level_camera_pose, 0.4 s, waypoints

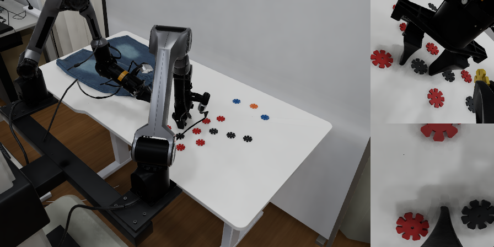R -8 781 915, 0 100 2, -24 2 -97, 50. L -106 690 915, 80 40 -44, -18 -54 -82, 2. Camera 794, 0 66 76, 100 0 0
R498695479500600502476502403050 L474673479580540456482446418002

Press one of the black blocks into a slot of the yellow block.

R498696477499600499476499403008 L474673479580541456483446418000
